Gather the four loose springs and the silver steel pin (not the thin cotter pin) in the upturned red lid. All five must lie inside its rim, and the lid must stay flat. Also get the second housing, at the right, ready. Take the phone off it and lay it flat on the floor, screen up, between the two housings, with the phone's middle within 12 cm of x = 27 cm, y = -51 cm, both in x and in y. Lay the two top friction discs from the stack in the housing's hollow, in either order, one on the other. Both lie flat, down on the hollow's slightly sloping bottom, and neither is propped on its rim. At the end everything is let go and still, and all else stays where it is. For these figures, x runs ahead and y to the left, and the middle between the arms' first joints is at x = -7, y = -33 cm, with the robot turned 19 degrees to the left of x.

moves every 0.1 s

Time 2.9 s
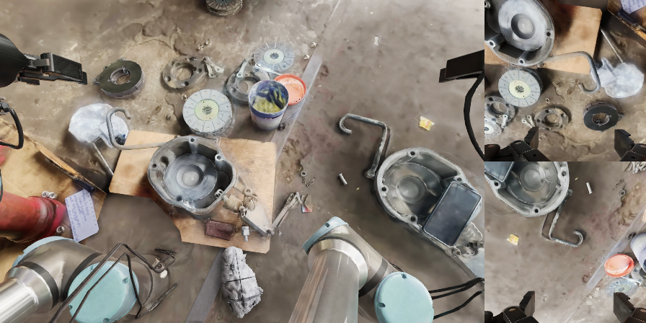C568 R591585322504586550400502504087 L408588327502588548400501501087

R498507499498498500462
R496514498497497499462
R491535496492492498462
R486554493488488497490
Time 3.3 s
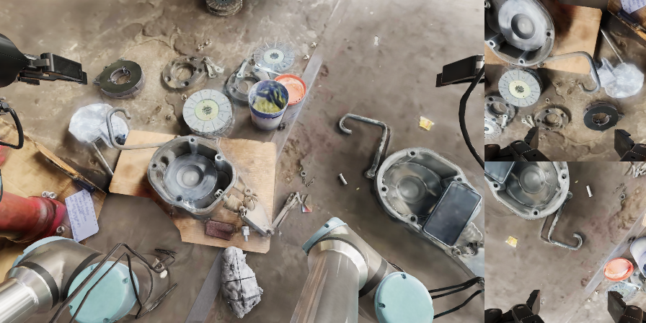C568 R590588322503588548400502502070 L408588327502588548400501501087

R481576491483483495472
R478591489480479494486
R475602487477476493500
R473608486476475493500
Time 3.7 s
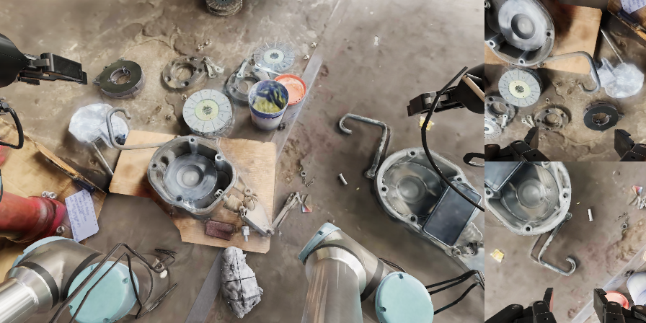C568 R586606320501593536401505488049 L408588327502588548400501501087

R472610485475474493500
R472612485475474493500
R472612485474474493500
R472612485474474492500
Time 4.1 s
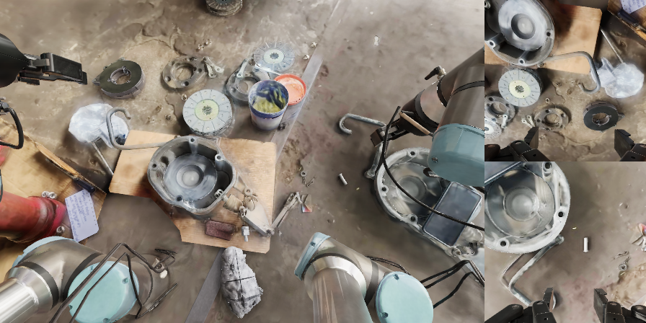C568 R578636316501599513407506463049 L408588327502588548400501501087

R473606485476475493500
R475600485477476493500
R480580488482481495500
R484562490486485496500
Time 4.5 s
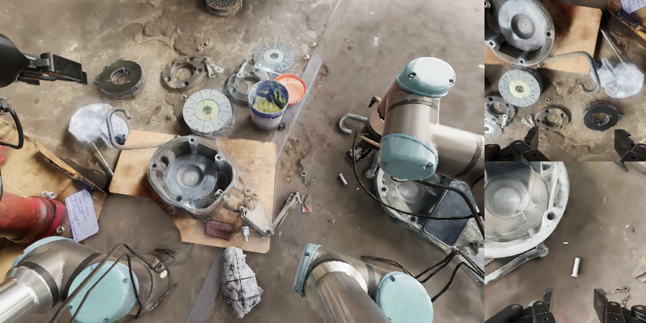C568 R573659313506600495417502445049 L408588327502588548400501501087

R490541493491490497500
R494524496495494498500
R497513498497497499500
R498506499
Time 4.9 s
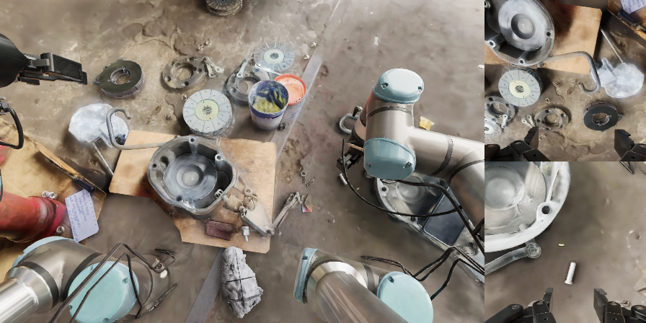C568 R571667312508599489420500440049 L408588327502588548400501501087

R499503499
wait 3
R501507499
R502513498
R505529495
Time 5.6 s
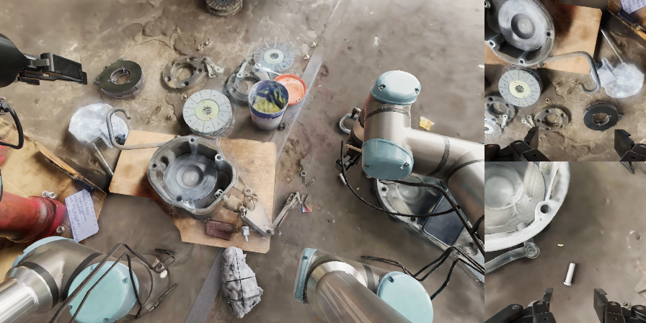C568 R570668311508599489420500439049 L408588327502588548400501501087

R508544492
R509550491
R508552491
R507544492
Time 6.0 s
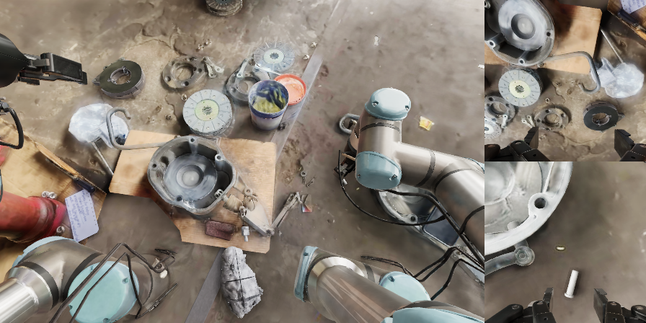C568 R572680310508599489420500439049 L408588327502588548400501501087

R505536494
R503525496
R502517498
R501510499
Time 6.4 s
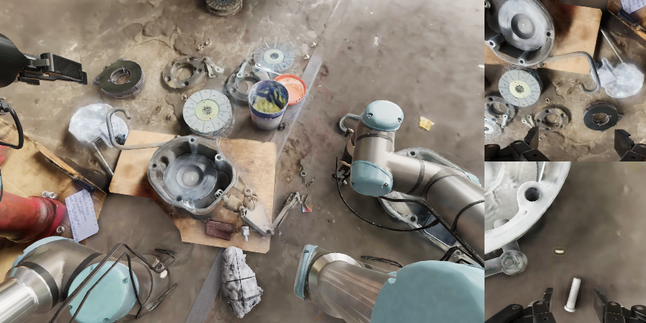C568 R573687308508599489420500439049 L408588327502588548400501501087

R501506499
R501503500500500500460
R501502500500500500460
R501501500500500500460
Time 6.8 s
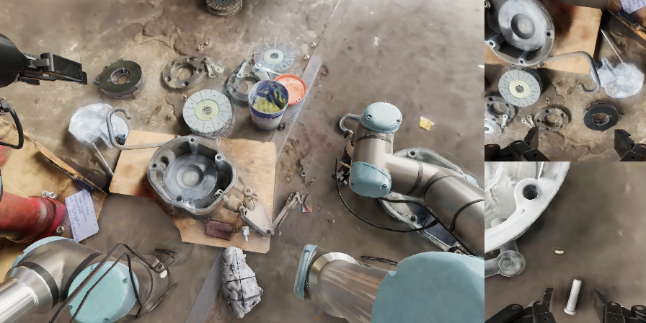C568 R573688308508599489420500439049 L408588327502588548400501501087

hold
R500500500500500500460
R500500500500500500474
R500500500500500500488
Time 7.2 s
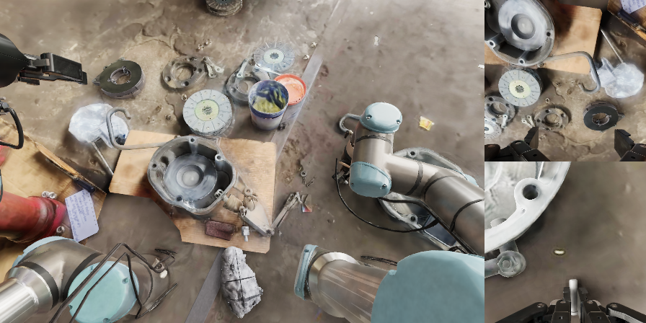C568 R573688308508599489420500439011 L408588327502588548400501501087

R500500500500500500489
R500500500500500500489
R500500500500500500489
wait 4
R500493501
R499486502
R499470502
R499456504
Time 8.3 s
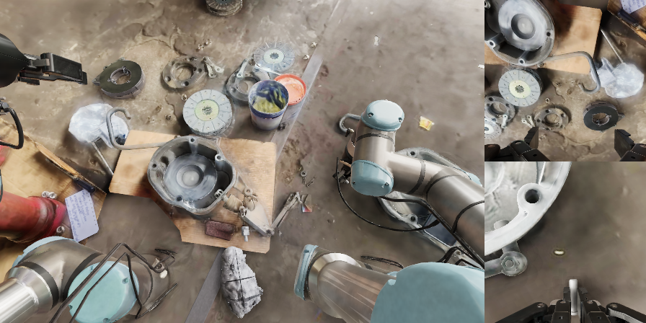C568 R573685308508599488420499439011 L408588327502588548400501501087

R498454504
R498457503
R499468502
R499479501
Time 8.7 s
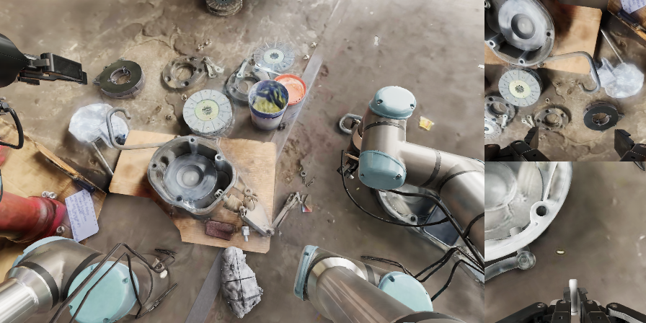C568 R573675309508599488420499439011 L408588327502588548400501501087

R500488501
R500494501
R500497501
R500498501
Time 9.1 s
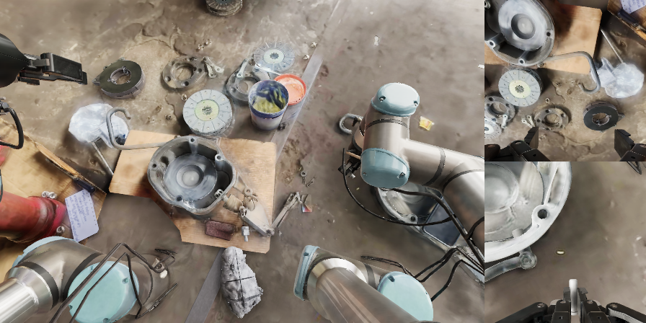C568 R573673309508599488420499439011 L408588327502588548400501501087

R500498501
R500498501
R500498501
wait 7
R497499507
R495498514501499500490
R487494534501497501490
R481491551501495501490
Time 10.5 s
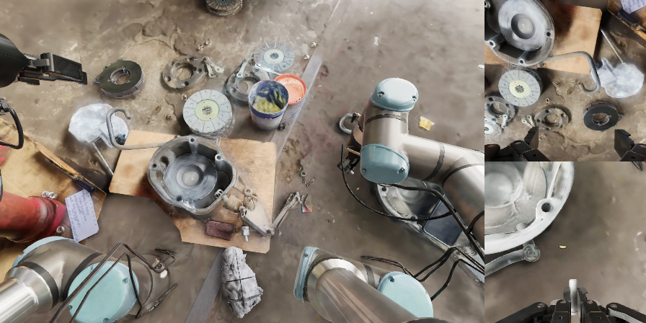C568 R572672313508599489421500439011 L408588327502588548400501501087

R473487571502493502490
R467484586502491502490
R463483595502490503490
R460482601502489503490
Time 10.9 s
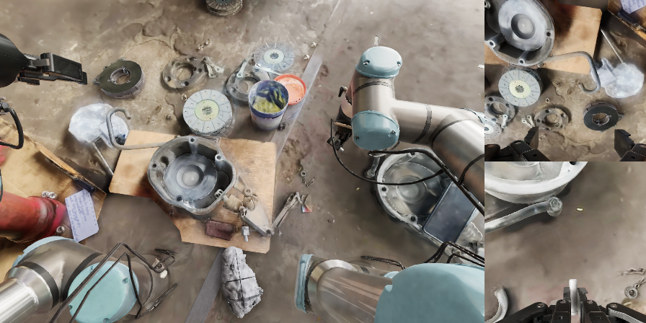C568 R565668332507599492425500433011 L408588327502588548400501501087

R459482603502489503490
R458482604502489503490
R456484604503489503490
R455485605503489503490
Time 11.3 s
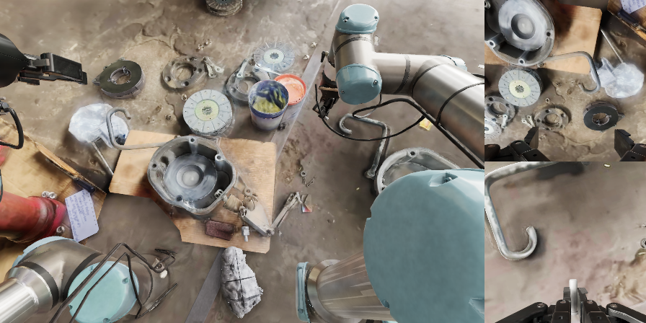C568 R556664354505600494431499428011 L408588327502588548400501501087

R453489604503488503490
R452491604503488503490
R449500597503487503490
R447508592503487504490
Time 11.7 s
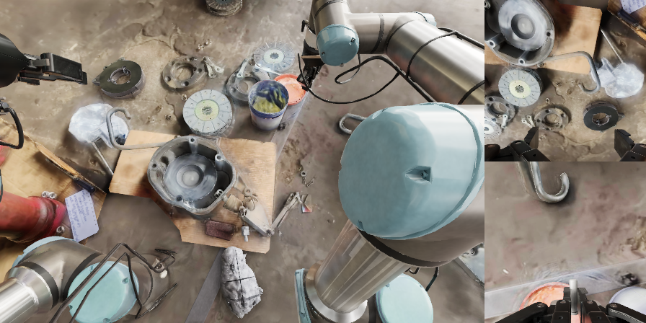C568 R543661382503600497440500420011 L408588327502588548400501501087

R449523577502487503490
R453536564502488503490
R464548546501491502490
R474555532501494502490
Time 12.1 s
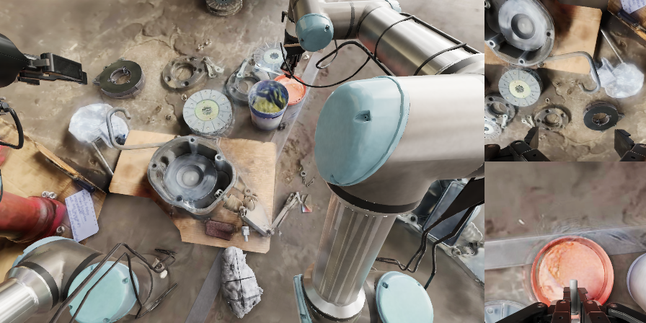C568 R532668398501600499448500415011 L408588327502588548400501501087

R484551519501496501490
R491545510
R495533505
R498524501
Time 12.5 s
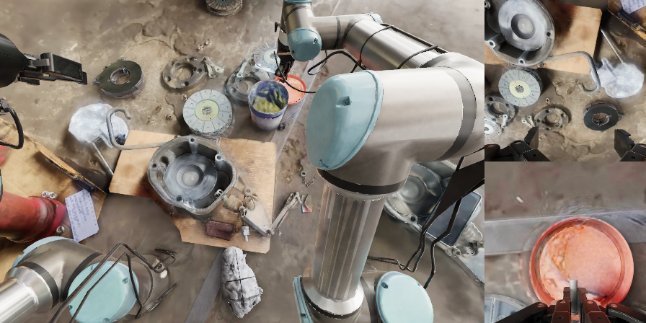C568 R529678402500600500450500414011 L408588327502588548400501501087

R499516500
R500511499
R500507499499500500514
R500505499499500500511
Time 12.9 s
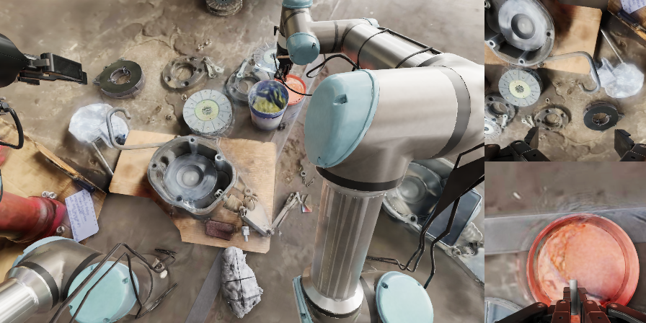C568 R529681402500600500450500414011 L408588327502588548400501501087

R500504499499500500511
R500503499499500500511
R500502500500500500508
hold
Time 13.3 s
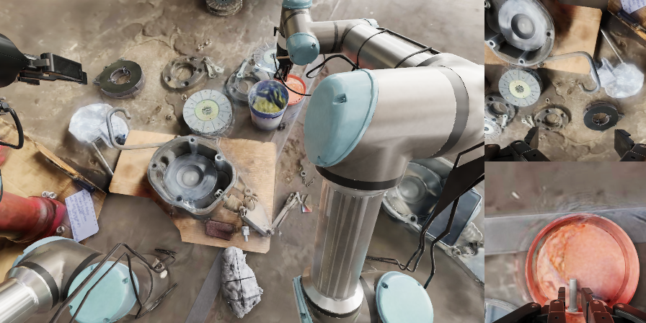C568 R529681402500600500450500414021 L408588327502588548400501501087

hold
hold
hold
R500502499
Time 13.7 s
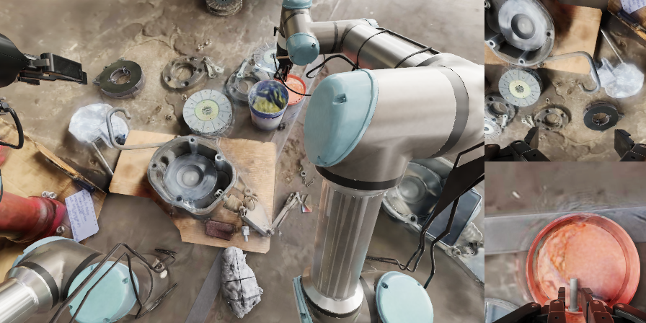C568 R529681402500600500450500414021 L408588327502588548400501501087

hold
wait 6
R501492500
R501485500
R505471505500501500528
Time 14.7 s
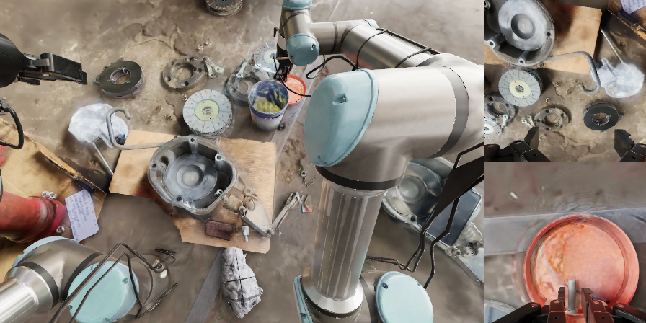C568 R529681402500600499450499414021 L408588327502588548400501501087

R508457511501502501528
R523456529502504503528
R537460545504507504528
R551465562505509506518
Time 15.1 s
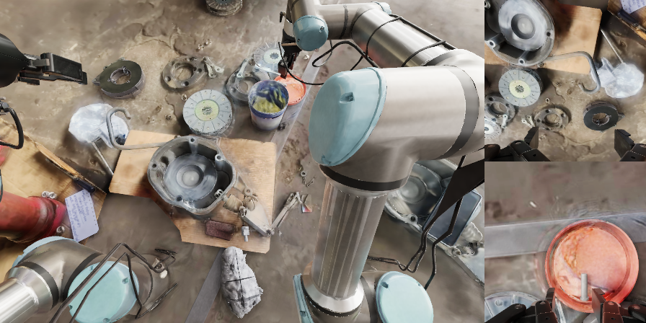C568 R533672407498600501447500415047 L408588327502588548400501501087

R561471573505511507500
R563475576505511508500
R563477576505511508500
R553481562505509506500
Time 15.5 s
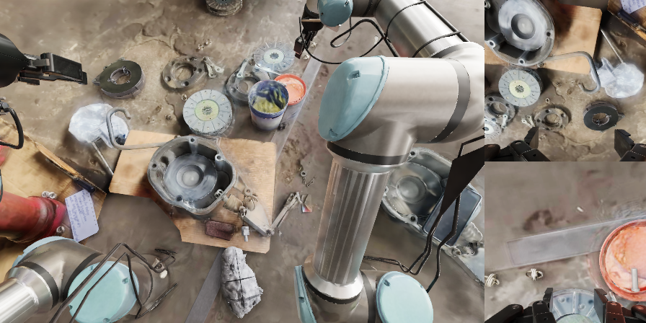C568 R547665425492600505440500420050 L408588327502588548400501501087

R542485549504507505500
R528490532503505503500
R517494519502503502500
R509496510
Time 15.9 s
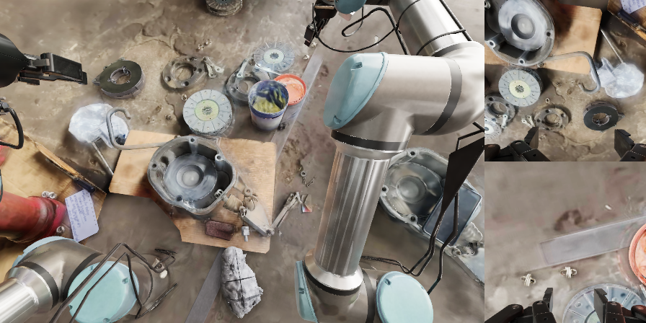C568 R555663434489599509436500423050 L408588327502588548400501501087

R505497505
R503498503
R502498502
R501499501
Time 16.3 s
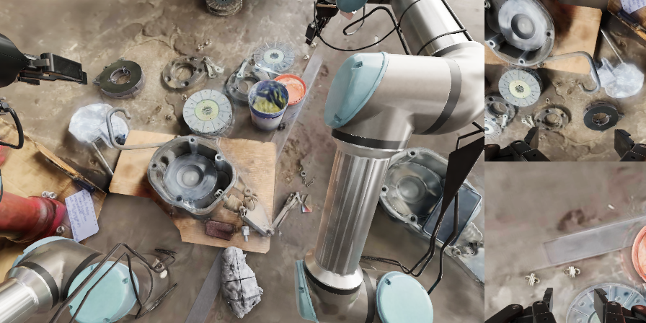C568 R556662435489599509436500423050 L408588327502588548400501501087

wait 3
R501506500500501500500
R501513499500502500500
R501530497500505500500
R500545495499507500500
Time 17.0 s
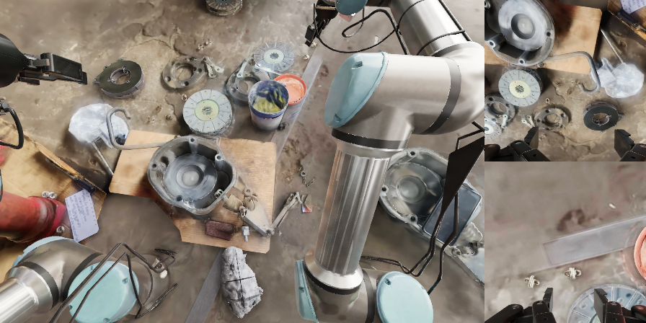C568 R556665435489599509434500425050 L408588327502588548400501501087

R500552496500507500500
R499554497500506500500
R498546498500504500500
R497538499
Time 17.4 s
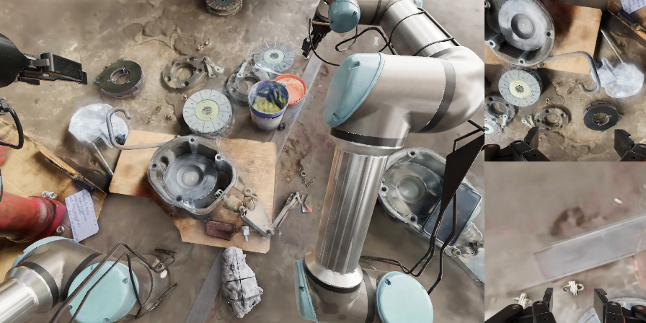C568 R556676435490599510431500428050 L408588327502588548400501501087

R497527500
R498518500
R499511500
R499507500
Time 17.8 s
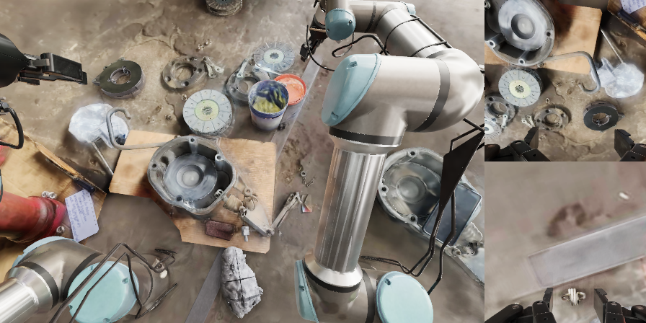C568 R555682435490599510430500429050 L408588327502588548400501501087

R499504500500500500460
R499503500500500500460
R499502499500500500460
R499502499
